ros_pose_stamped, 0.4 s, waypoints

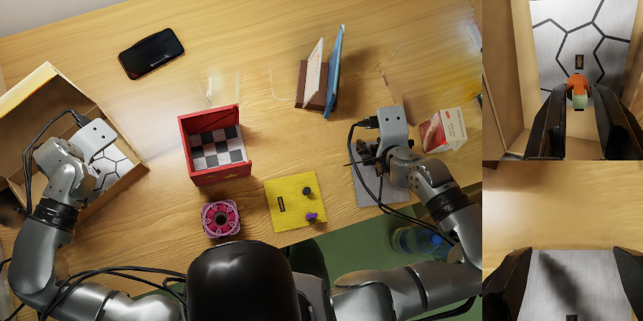R 271 -292 25, 52 -2 -85, -3 -100 1, 61. L 293 276 78, 10 4 -99, -79 -60 -10, 17. Camera 97 10 942, 19 -3 -98, -15 -99 0
right_pose: {position: {x: 0.2709, y: -0.2922, z: 0.0254}, orientation: {x: 0.962, y: -0.015, z: 0.272, w: 0.009}}
right_gripper: {position: 0.0610}
left_pose: {position: {x: 0.2928, y: 0.2760, z: 0.0778}, orientation: {x: -0.894, y: 0.444, z: -0.038, w: 0.039}}
left_gripper: {position: 0.0173}

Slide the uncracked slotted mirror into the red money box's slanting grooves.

right_pose: {position: {x: 0.2779, y: -0.2933, z: 0.0302}, orientation: {x: 0.960, y: -0.012, z: 0.280, w: 0.006}}
right_gripper: {position: 0.0616}
left_pose: {position: {x: 0.2928, y: 0.2759, z: 0.0777}, orientation: {x: -0.894, y: 0.445, z: -0.038, w: 0.039}}
left_gripper: {position: 0.0000}
